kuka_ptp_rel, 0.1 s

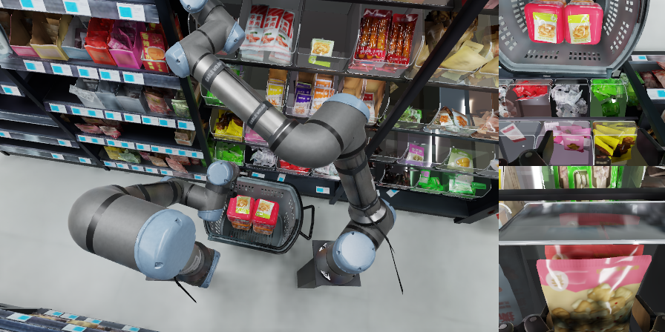R joints -40 -126 -42 -78 56 -130, 736 135 1129, 65 -9 -75, 13 99 0, 82. L joints -108 -88 -152 -2 94 -189, 344 84 754, 47 -7 -88, 14 99 -1, 87. Camera -171 -4 1775, 47 2 -88, 3 -100 -1

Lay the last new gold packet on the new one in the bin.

R: PTP_REL {A1 0.84, A2 0.98, A3 0.08, A4 -1.61, A5 -0.33, A6 0.92}
R: GRIP(81.6)
L: GRIP(87.2)
